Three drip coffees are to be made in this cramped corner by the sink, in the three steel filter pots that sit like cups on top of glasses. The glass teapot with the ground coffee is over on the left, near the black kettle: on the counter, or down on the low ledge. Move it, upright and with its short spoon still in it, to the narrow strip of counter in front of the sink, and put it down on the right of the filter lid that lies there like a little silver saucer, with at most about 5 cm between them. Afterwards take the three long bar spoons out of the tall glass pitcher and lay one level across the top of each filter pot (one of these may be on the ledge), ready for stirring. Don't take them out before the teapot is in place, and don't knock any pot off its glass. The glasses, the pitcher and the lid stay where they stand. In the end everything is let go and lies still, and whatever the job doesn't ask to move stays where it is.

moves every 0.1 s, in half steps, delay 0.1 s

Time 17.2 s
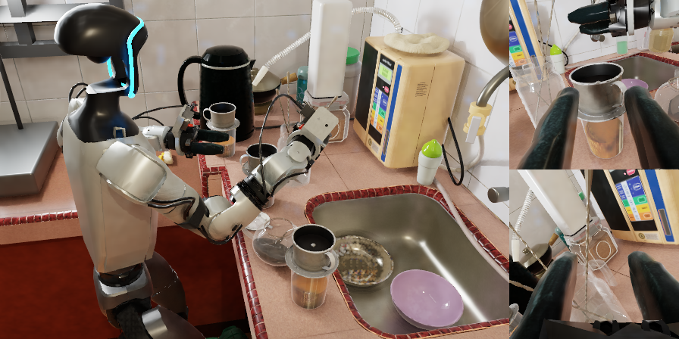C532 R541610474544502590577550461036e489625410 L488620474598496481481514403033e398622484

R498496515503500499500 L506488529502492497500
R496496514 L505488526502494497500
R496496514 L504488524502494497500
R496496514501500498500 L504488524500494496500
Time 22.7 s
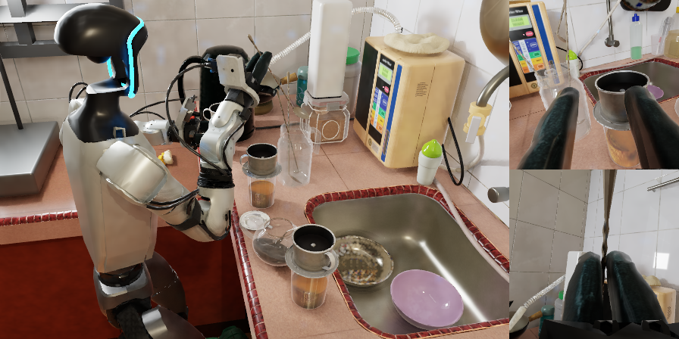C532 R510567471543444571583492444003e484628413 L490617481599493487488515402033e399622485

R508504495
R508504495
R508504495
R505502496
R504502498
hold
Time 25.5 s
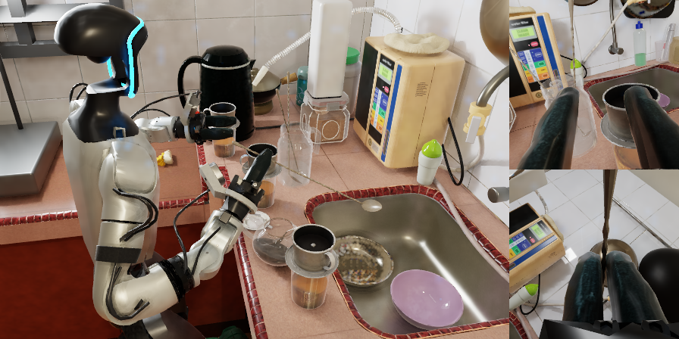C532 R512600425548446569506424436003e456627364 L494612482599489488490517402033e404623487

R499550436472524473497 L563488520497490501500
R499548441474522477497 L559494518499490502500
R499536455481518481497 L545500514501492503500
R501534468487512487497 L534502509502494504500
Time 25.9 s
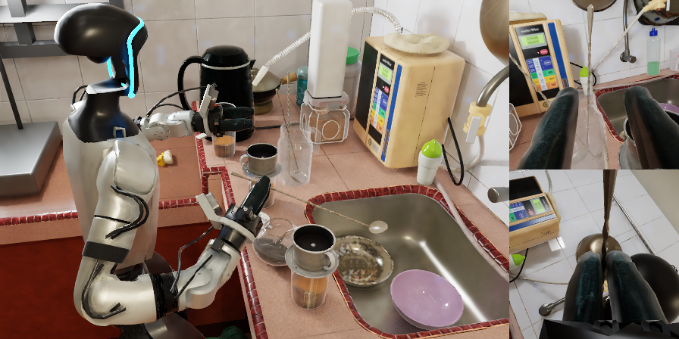C532 R511609415549449571486415449003e450625362 L505609485599486493495515401033e414625490

R502534478491508492497 L528502508503496502500
R503536480493508496497 L525498506
R503528483495506497497 L520498505503496499500
R502522485497506498497 L517496503
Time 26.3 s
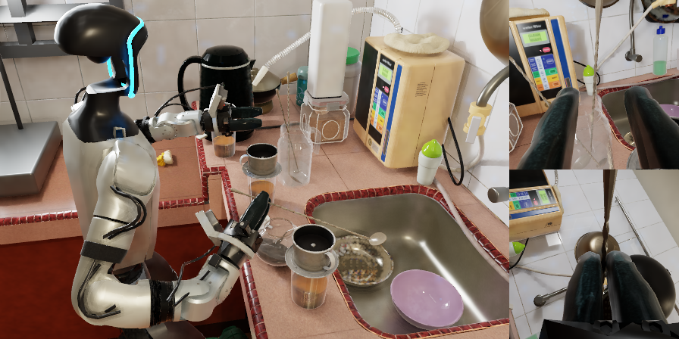C532 R511614412549450572479414454003e449625362 L509609487599487496497515401033e419626490

R501518487 L515496502
R501516487498506499497 L515496502504498500500
R502516489 L515496502
R502516489498504499497 L513494501
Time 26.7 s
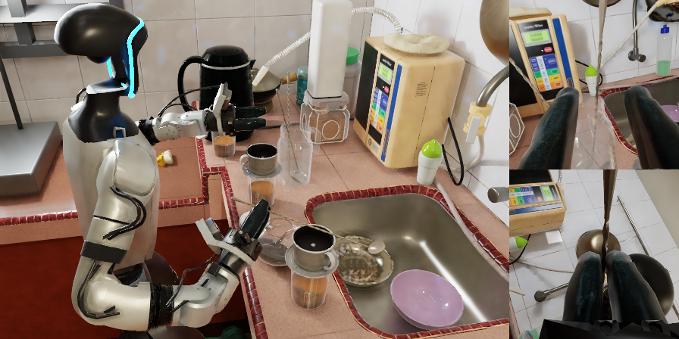C532 R511618411549451572477413456003e449626363 L512609487599488497499516401033e421626490

R502512489 L511494502
R501508491 L507494500
R501502494 L506494499
R501500494 L504494498
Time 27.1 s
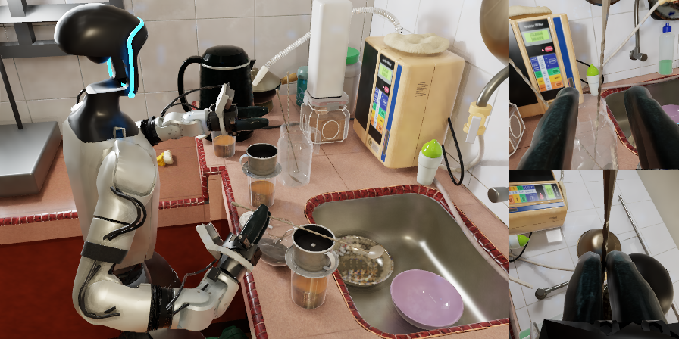C532 R511620410549451572476413457003e449626363 L513609488599488497499516401034e423626490

R501498494 L503494499
R501498494 L503492499
R503498495 L503494499
R503498495
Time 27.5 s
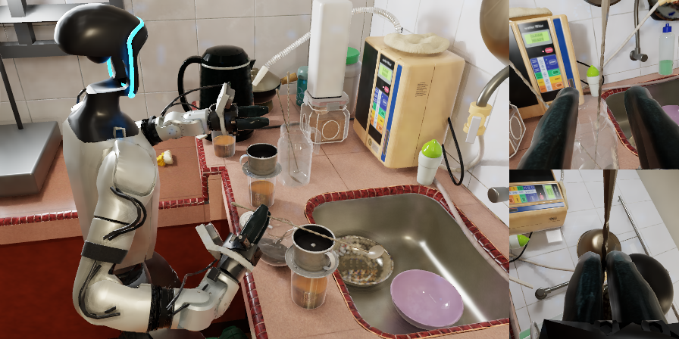C532 R511620410549451572476413457003e449626363 L513609488599488497499517401034e423626490

R502498497
hold
hold
hold
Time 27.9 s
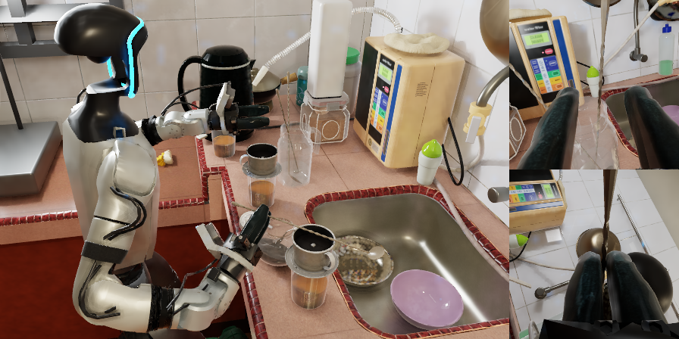C532 R511619410550451571476413456003e449626363 L513608488599488497499517401034e423626490

hold
R498508499
R499516497
R500516500498500499519
R499512502497500501519
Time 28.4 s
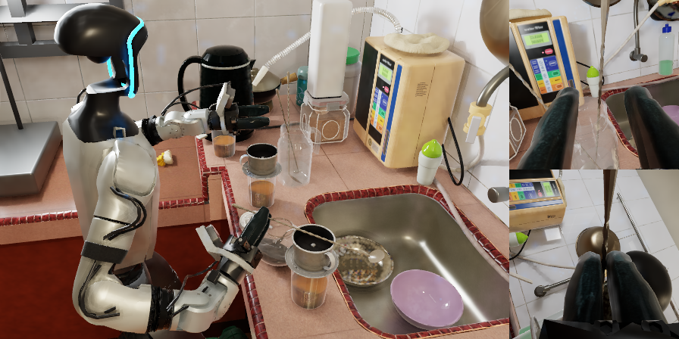C532 R511620409550451571476413457005e449626363 L513608488599488497499517401034e423626490

R498504503500500500514
R498504503
R498504503
R497504505
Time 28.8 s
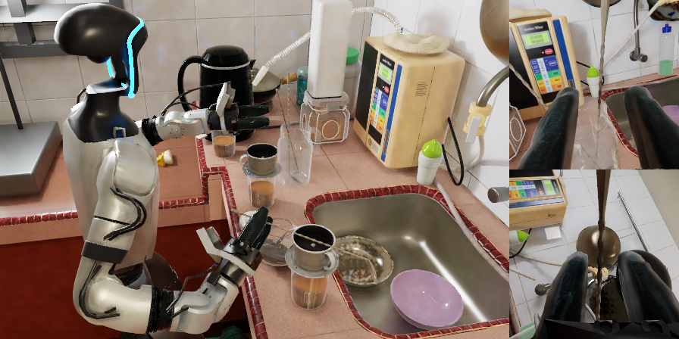C532 R511621409551451571475413457021e449626363 L513608488599488497499517401034e423626490

R498504503
R493508493 L527496498499496497500
R485514482 L554494496499492497500
R476520466500498500508 L568496497499492497483
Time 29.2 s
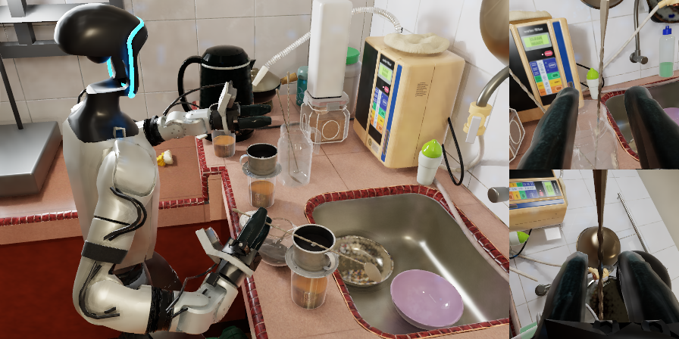C532 R511622409550450571475413457021e449626363 L516607487599486498500517401034e426626490

R469522455497498501508 L563504501501494503483
R464520445497500501511 L537506504501496503473
R459516440498500499508 L516506505501498503482
R473510460 L502504504500498500494
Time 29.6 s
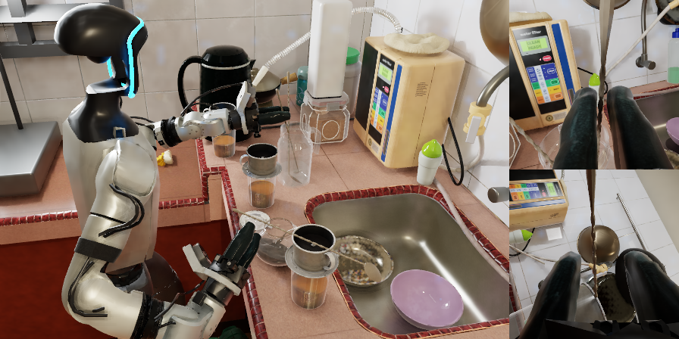C532 R505625401550451571476413457033e446623361 L525606487599485501503516401005e436625488

R488506478 L501504498
R498502492 L496492514493500496500
R499502494 L490480527485502491500
L476460546473504483498
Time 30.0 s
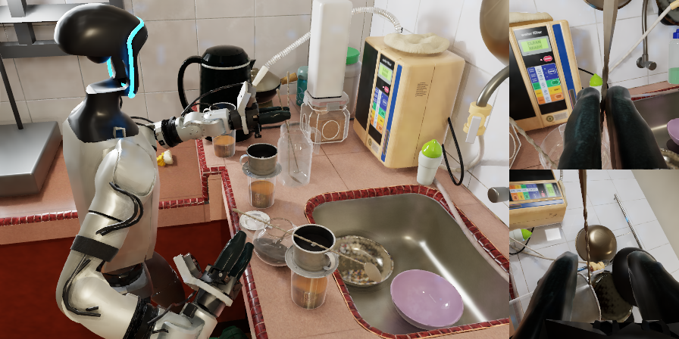C532 R502626398549450571476413456035e445621360 L525606487599485501503515401003e436626488

L466444559465504476498
L474454543475502480498
L469452539474502477498
L460450541472504476498
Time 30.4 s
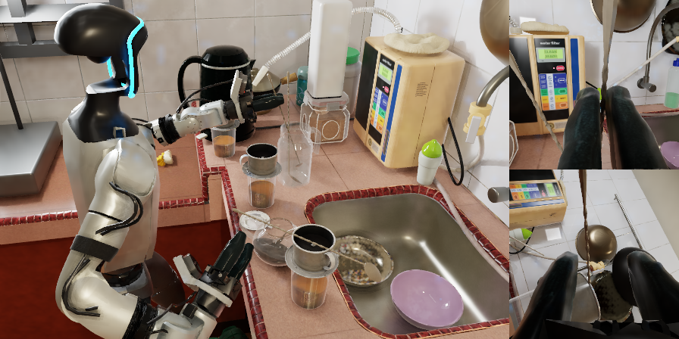C532 R502626397549451571475413457035e445621360 L521600495597475502502500400003e434626489

L464454536476504478498
L457448535474504477498
L450444535471504475498
L458452530476504478498
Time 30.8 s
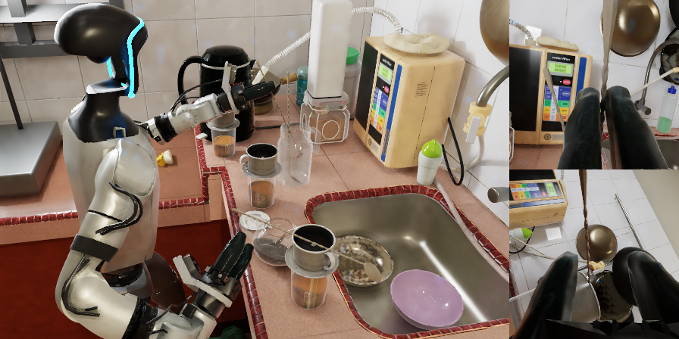C532 R502626397550451572476413457035e445621360 L515593502594465505500485401003e431626489

L454450528475504475498
L454452528472506476498
L459458524476504478498
Re496508507 L465460518478506479498
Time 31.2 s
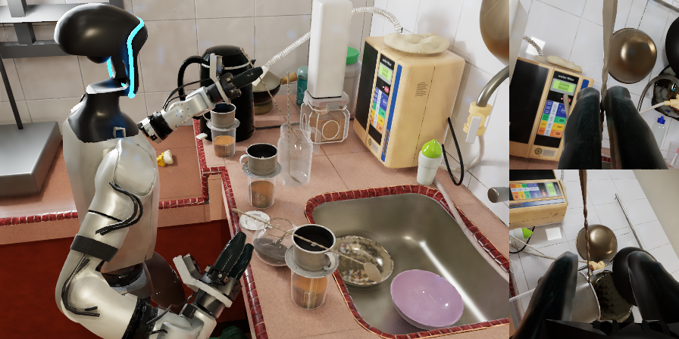C532 R502626397550451572476413457035e445621360 L508586507589455510496470405003e429627489

Re495508509 L467466515478506482498
L468468513478508482498
L475476510482506487498
L480480509484506488498
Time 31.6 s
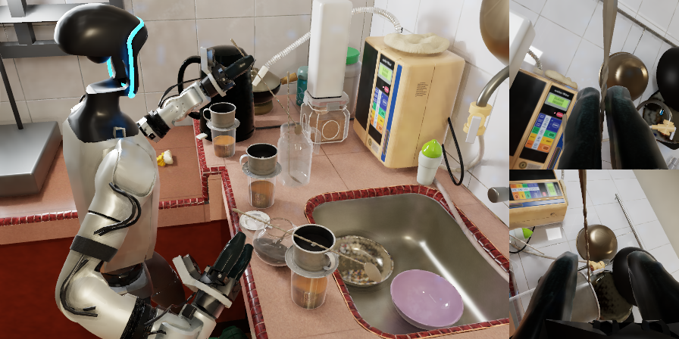C532 R502626397550451572476413457035e445622361 L503580510584447513490461409003e428628488

L484482507485506491498
L487484506485506491498
L488486504486506492498
L486484503487504490498
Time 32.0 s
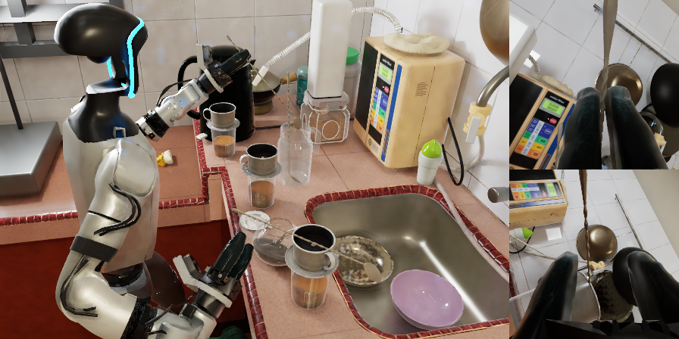C532 R502626397550451572476413457035e445622361 L501578511582444516485454412003e428628488

L486484503487504490498
L489488503491504492498
L494492501494504494498
L496496500
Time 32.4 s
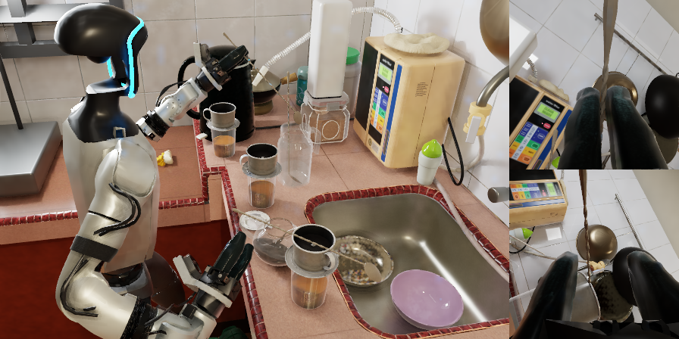C532 R502626397550451572476413457035e445622361 L500576512579442518482450415003e429628488

L497496498
L498496499
hold
hold
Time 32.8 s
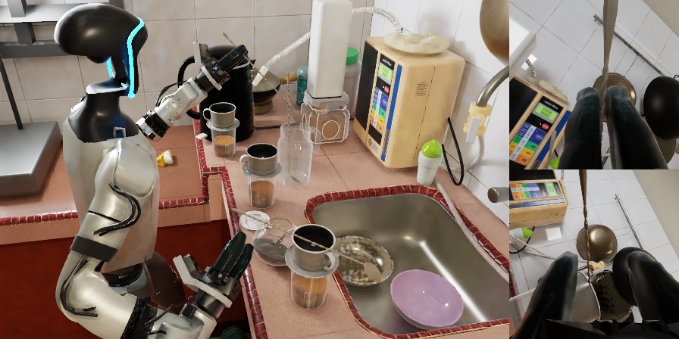C532 R502626397550451572476413457035e445622361 L499576512579441518481449416003e429628487

hold
hold
hold
hold
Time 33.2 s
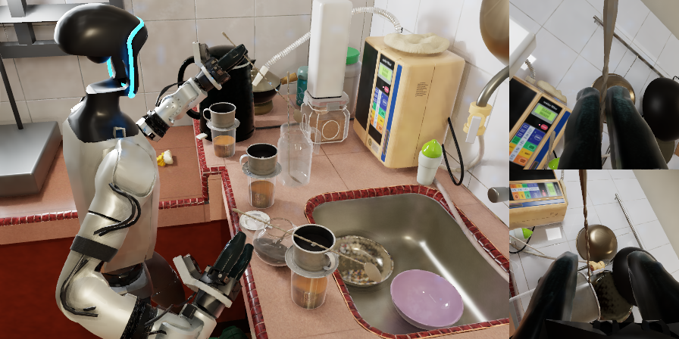C532 R502626397550451572476413457035e445622361 L499576512579441518481449416003e429629487

L504518482486508496498
L508538465472516492498
L508556453464520490498
L507562450463522491498
L504542463477516495498
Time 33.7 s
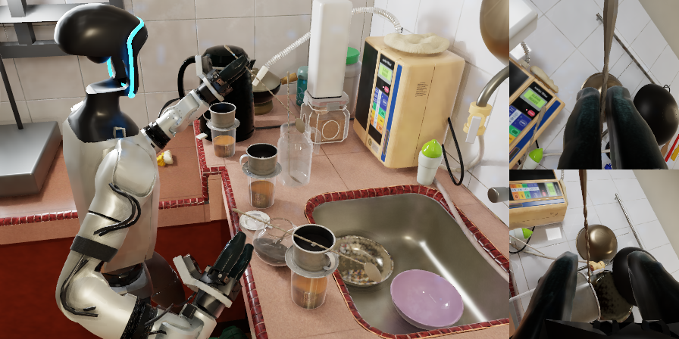C532 R502626397550451572476413457035e445622361 L500583507578441521472437428003e429633481

L506544464477516495498
L504556463473518495498
L505552468474516496498
L505554468473516498498
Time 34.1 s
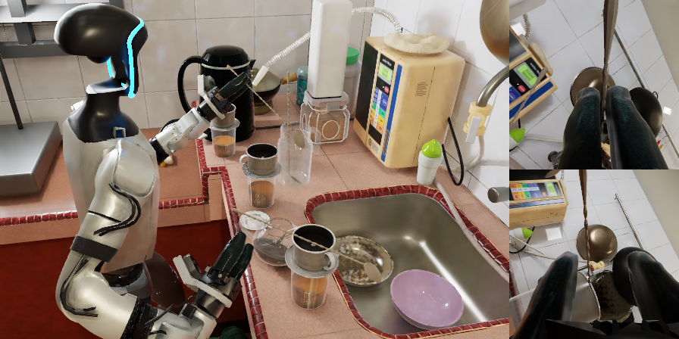C532 R502626397550451572476413457035e445622361 L501591501578442523463428442003e427637473

L507564466469518497498
L505554473475516499498
L505556473475516499498
L503560472472518499498
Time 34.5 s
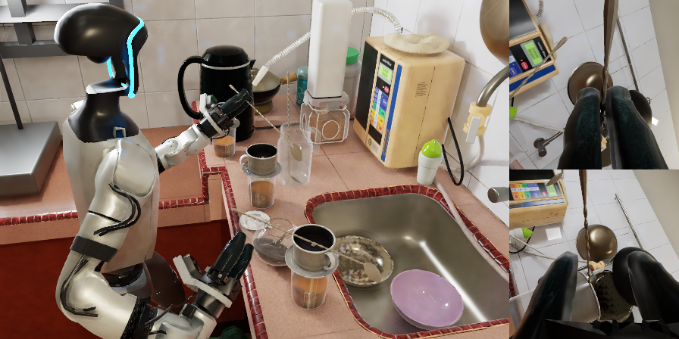C532 R502626397550451572476413457035e445622361 L501600498578444526457421456003e425640467

L504560474474516500498
L505550477482514498498
L504544482488510500498
L503546483490508501498
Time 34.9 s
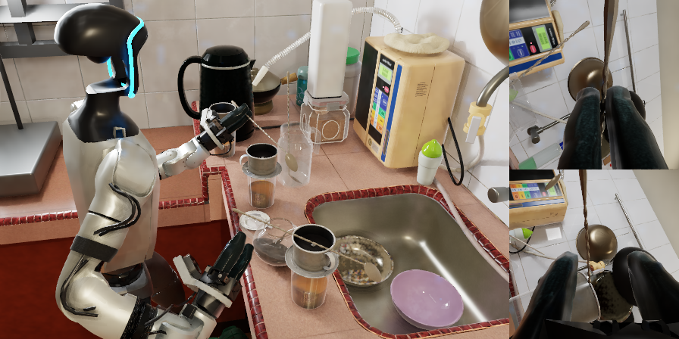C532 R502626397550451572476413457035e445622361 L501609495580446527454416469003e424640464

L502538485493506500498
L501532487493506500498
L501528487494506501498
L501524487494506501498
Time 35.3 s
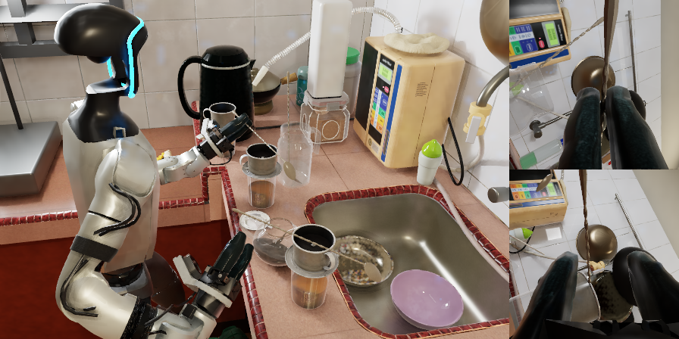C532 R502626397550451572476413457035e445622361 L501615495580447528454416473003e423640463

L504524486494504501498
L503522488494504499498
L503522488496504500498
L503516488
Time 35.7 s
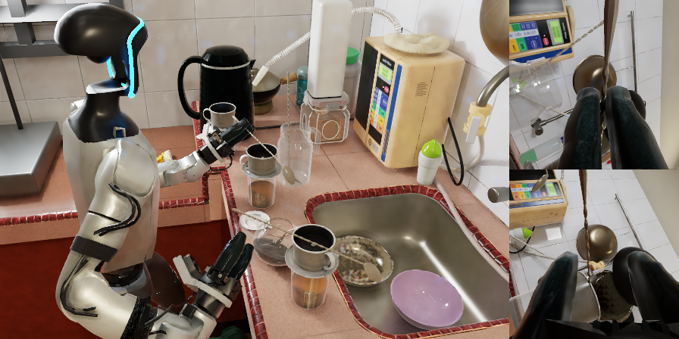C532 R502626397550451572476413457035e445622361 L501618494580448528453415475003e423641462

L503508488
L501504487
L501504487
L503504488
L502504489
